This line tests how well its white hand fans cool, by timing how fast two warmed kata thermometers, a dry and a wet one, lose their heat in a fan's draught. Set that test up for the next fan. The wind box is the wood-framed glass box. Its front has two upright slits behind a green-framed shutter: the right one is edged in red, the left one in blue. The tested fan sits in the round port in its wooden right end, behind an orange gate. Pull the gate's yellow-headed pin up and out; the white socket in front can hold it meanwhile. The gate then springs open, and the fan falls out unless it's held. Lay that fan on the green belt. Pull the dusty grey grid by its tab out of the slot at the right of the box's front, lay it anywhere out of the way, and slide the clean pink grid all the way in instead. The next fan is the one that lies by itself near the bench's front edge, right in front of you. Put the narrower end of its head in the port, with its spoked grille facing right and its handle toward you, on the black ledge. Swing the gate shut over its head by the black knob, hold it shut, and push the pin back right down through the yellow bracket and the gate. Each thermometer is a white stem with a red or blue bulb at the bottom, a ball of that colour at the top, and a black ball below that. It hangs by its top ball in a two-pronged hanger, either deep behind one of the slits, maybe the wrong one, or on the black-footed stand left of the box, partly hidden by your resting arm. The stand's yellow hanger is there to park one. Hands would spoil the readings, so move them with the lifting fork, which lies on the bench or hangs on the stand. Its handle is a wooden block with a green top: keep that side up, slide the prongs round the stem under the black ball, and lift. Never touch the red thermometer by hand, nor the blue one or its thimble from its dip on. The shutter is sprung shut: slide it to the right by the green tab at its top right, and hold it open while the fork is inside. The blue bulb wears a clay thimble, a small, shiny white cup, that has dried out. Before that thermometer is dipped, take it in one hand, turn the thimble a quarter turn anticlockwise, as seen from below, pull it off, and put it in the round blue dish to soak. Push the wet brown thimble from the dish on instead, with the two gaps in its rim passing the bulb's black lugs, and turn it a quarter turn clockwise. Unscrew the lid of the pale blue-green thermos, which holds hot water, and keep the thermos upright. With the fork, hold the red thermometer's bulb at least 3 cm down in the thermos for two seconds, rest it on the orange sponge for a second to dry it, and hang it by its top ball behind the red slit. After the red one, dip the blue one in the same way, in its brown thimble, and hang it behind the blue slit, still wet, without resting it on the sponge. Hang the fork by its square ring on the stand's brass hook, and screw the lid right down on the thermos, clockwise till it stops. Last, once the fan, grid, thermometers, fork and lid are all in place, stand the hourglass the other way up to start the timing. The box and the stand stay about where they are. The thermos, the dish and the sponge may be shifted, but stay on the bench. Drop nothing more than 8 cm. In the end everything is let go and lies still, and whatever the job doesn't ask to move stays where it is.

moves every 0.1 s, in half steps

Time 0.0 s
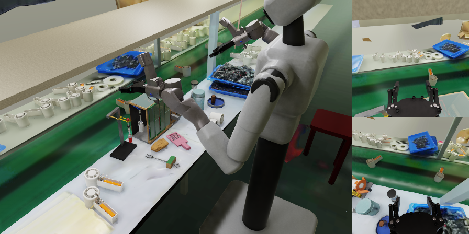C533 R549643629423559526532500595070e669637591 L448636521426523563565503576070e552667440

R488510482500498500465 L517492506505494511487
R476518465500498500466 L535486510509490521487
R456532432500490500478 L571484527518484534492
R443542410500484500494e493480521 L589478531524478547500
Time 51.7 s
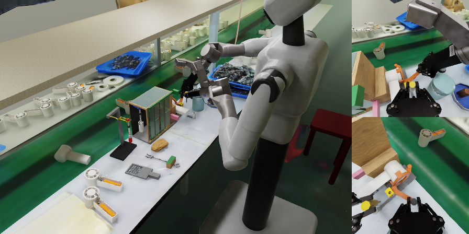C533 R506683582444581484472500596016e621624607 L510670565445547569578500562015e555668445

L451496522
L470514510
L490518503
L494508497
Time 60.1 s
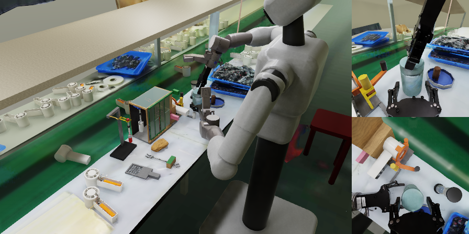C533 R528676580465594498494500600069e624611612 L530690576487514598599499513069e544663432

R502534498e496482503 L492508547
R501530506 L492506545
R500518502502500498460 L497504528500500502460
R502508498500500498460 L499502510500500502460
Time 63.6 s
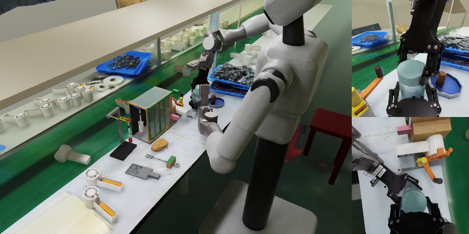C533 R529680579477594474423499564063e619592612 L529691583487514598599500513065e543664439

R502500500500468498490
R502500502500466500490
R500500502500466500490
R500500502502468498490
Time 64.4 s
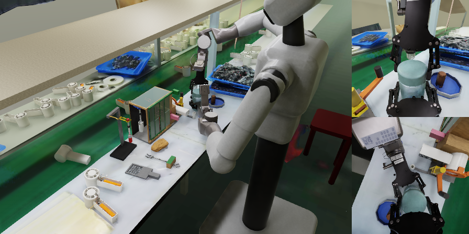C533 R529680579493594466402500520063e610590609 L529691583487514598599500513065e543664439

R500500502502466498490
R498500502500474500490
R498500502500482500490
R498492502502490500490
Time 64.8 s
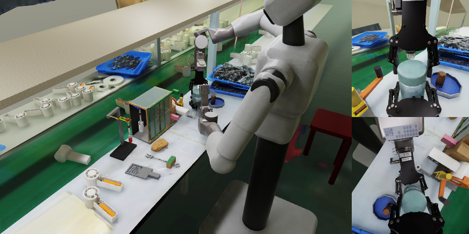C533 R530680579499594465400500502063e606590608 L529691583487514598599500513065e543664439

R498486500e493478493
R498482502e495472493
R498478502
R498486502
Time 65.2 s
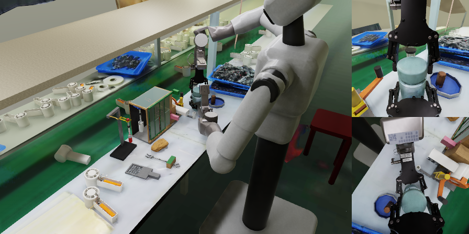C533 R530678579499594466400500501063e605587607 L529691583487514598599500513065e544664439

R498492500
R498496500
R498496502
R498496502
R498496502
R498496502
R498496500
R498496500
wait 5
R498484500
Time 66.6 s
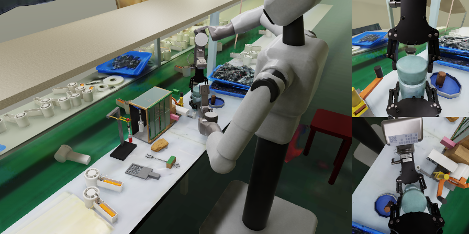C533 R530677579499594466400500501063e605586607 L529691583487514598599500513065e544664439

R498468500
R498474502 L500500500500500500514
R498490500 L500500500500500500506
L500500500500500500505
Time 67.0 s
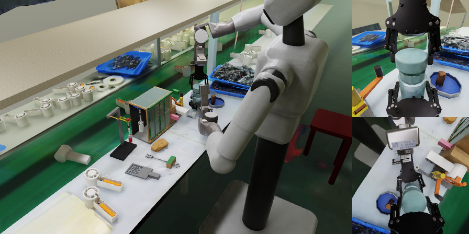C533 R529673580499594466400500502063e606584607 L529691583487514598599500513069e544664439

hold
hold
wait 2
L503494478
L506492454
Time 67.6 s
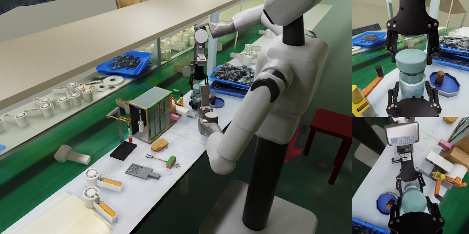C533 R529673580499594466400500502063e606584607 L529690582487514598599500513069e543664438

Re491480493 L511490431498496500500
Re491476491 L514484421494494499500
R504486502502504498490 L523472428484482496500
R506472497500508500490 L526460439475468493500
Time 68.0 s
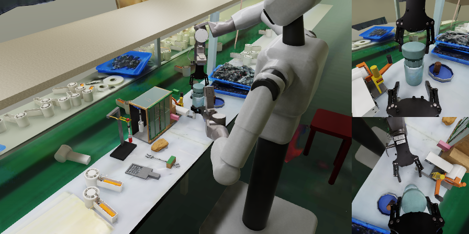C533 R530672579499594465400500503063e605581606 L531689567479521595598501521069e545661424

R522478485500524500490 L524446424479466491500
R536490472500538500490 L506444404483466490500
R558496457500552502490 L482460383489468493500
R571498450498564502490 L469464375497474496500e540464408
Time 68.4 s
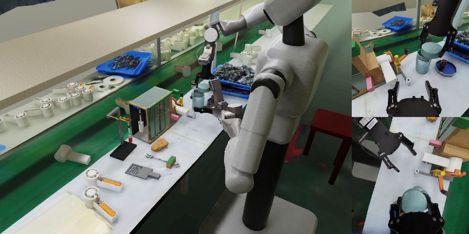C533 R535669574488594467405499531063e617578610 L531679548458535584589500545069e554660413

R577512451498558500490 L456486370498474498500e533448399
R570526456500550500490 L450494369500470500500
R552560470500548500490 L450512369500470504500
R538592485498550498490 L450520371503470506500
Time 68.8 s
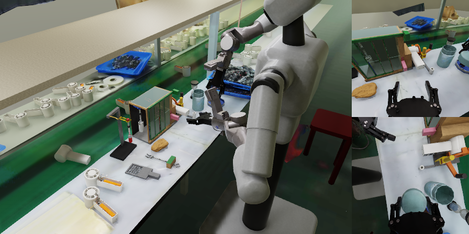C533 R547675567474594476426498568063e633584613 L521677522441534573578500563069e559648394

R527608493497548496490e509584507 L448530371503470506500
R515608496499546496490e498586504 L448534371503468506500
R511592495497528496490 L445534372503468508500
R511574493497510496490 L447534372503470508500
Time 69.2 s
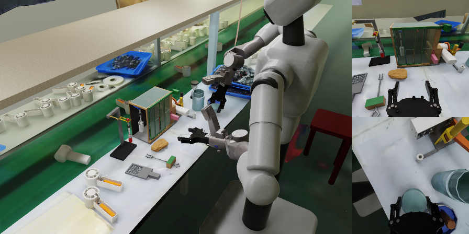C533 R550696566469594483451500587063e633599614 L508683493422526556558500581069e559635383

R502548500 L449532379503472508500
R506534501 L452530387503472508500e518474482
R502518502502500500514 L462522415501478506500e522486489
R502508502502500500508 L474516436502484502500
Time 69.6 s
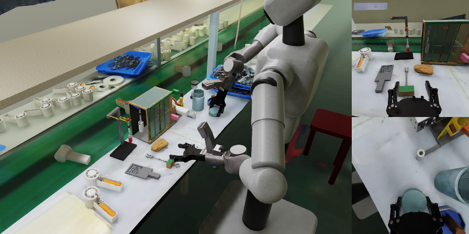C533 R550702566469594483452500588065e632602614 L499688473412521542543500590069e561630380

R502492500500498500507 L486508468502492502500
R502478502 L495504489
R500470504
R496468501
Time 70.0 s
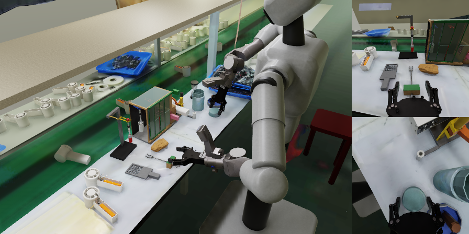C533 R551698566470594483451500587069e633600614 L498689470411521541542500591069e562630380

R496464500
R498462500
R496476501
R496490501
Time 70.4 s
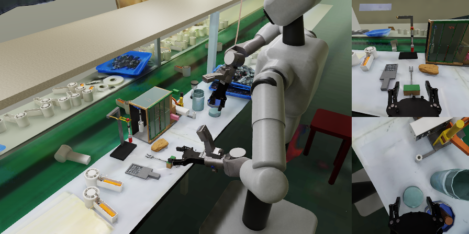C533 R551692566470594483451500587069e634598614 L498689470411520541541500591069e562630380

hold
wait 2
L494516499
L488532500
L485540504
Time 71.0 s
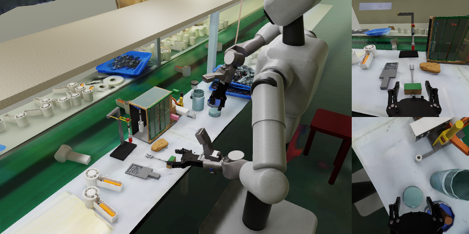C533 R551692566470594483451500587069e634598614 L496693470411520540541500591069e563632381

L487538506
L487536506
L489534507
L493518505500502498460
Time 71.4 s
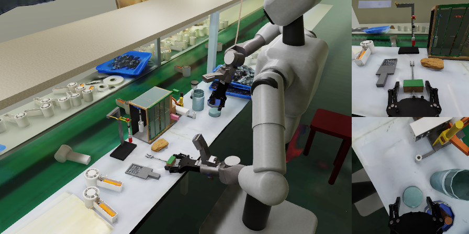C533 R550692566470594483451500587069e634598614 L494700470411521540541500591063e564637383

L498506504500502498460
L500498504500502500460
L500498504500500500460
L500498504500500500460
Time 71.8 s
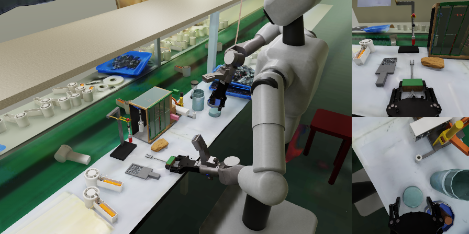C533 R550692566470594483451500587069e634598614 L494700470411521540541500591050e564637384

L500498504500500500460
L500498504
L500498504
L500498504
L501498504
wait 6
L500478500
L500458500
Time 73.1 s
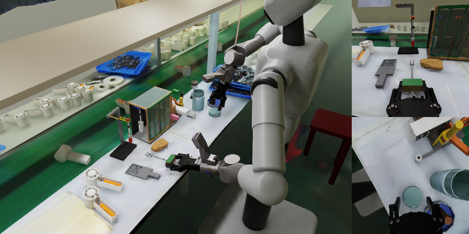C533 R550692566470594483451500587069e634598614 L494697471411521540541500591050e563636383

L498454500
L498460502
L489458507
L478454513
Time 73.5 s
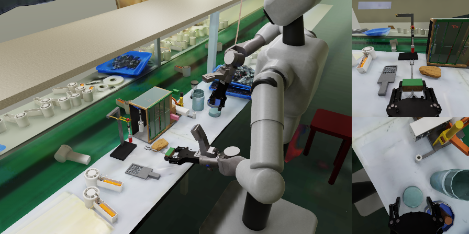C533 R550692566470594483451500587069e634598614 L492689472411522540541500591050e559631381

L465436522
L456418531
L462424530
L471440523
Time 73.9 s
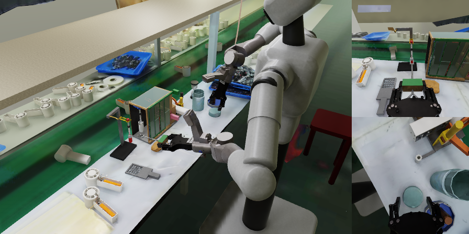C533 R550692566470594483451500587069e634598614 L486676477411522540541500591050e554628380

L485470510
L492486503
L498498500
hold
L483498506
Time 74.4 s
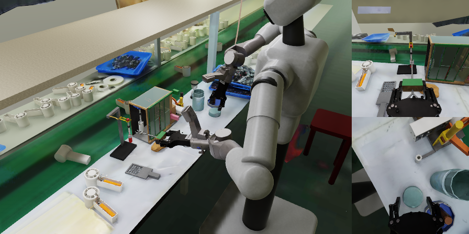C533 R550692566470594483451500587069e634598614 L484673478411522540541500591050e553627381

L470498514502498502490
L466496514
L472498513
L474500511
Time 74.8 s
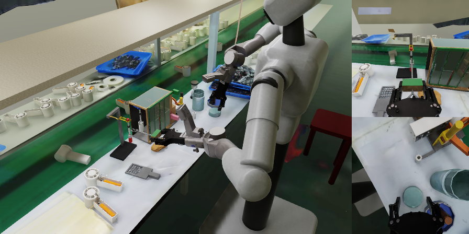C533 R550692566470594483451500587069e634598614 L478673481411520540541500591050e553631383

L474500511
L475500509
L475498509
L483490504
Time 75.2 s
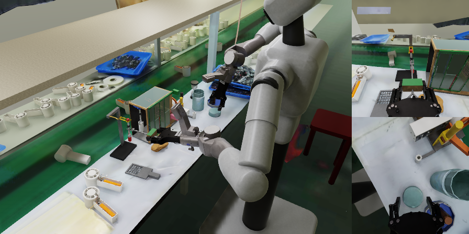C533 R550692566470594483451500587069e634598614 L474673483411521540541500591050e552633384

L492482501
L498478500
L498480500
L500480498
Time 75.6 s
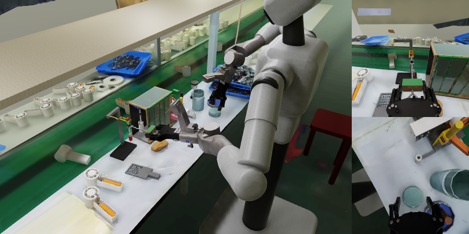C533 R550692566470594483451500587069e634598614 L474669483410520540540499591050e551632384

L500480498
L500488500
hold
hold
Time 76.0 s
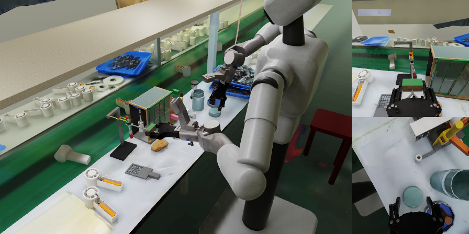C533 R550692566470594483451500587069e635598614 L474667483411520540541499591050e550631383

hold
R498484516497506510500 L511500491
R496466532494510519500 L524500487
R495440560490518533500 L534502482
